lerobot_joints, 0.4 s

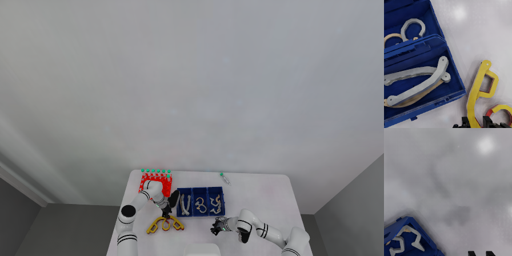R joints 36 90 -128 -109 50 73 186, 307 -72 108, 21 36 -91, -87 50 0, 19. L joints -70 -88 -20 -37 -115 65 271, 401 185 67, -5 -17 -99, -95 30 0, 25. Camera -58 28 1317, 68 1 -73, -1 -100 -2
{"right_j1.pos": 36.0, "right_j2.pos": 90.5, "right_j3.pos": -127.6, "right_j4.pos": -108.8, "right_j5.pos": 50.2, "right_j6.pos": 73.0, "right_j7.pos": 186.3, "right_grip.pos": 30, "left_j1.pos": -70.3, "left_j2.pos": -87.5, "left_j3.pos": -20.4, "left_j4.pos": -36.7, "left_j5.pos": -115.2, "left_j6.pos": 65.0, "left_j7.pos": 270.6, "left_grip.pos": 39}

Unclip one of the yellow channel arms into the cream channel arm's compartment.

{"right_j1.pos": 35.6, "right_j2.pos": 90.2, "right_j3.pos": -127.8, "right_j4.pos": -109.3, "right_j5.pos": 49.9, "right_j6.pos": 73.1, "right_j7.pos": 186.5, "right_grip.pos": 31, "left_j1.pos": -70.6, "left_j2.pos": -88.2, "left_j3.pos": -20.6, "left_j4.pos": -36.1, "left_j5.pos": -115.0, "left_j6.pos": 65.5, "left_j7.pos": 272.9, "left_grip.pos": 40}
